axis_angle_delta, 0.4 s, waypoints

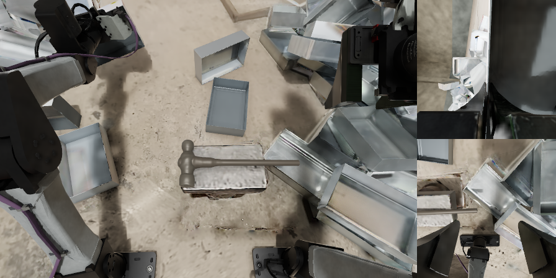R 273 -266 302, 45 -1 -89, -2 -100 0, 87. L 647 326 219, 100 -2 -9, -10 -23 -97, 3. Camera 78 1 559, 44 -3 -90, -2 -100 2

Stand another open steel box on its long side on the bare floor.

right position: 0.0 0.0 0.0
left position: 2.1 0.6 -1.6; rotation: 0.73 -0.44 -0.52 18.8; gripper: 0.0
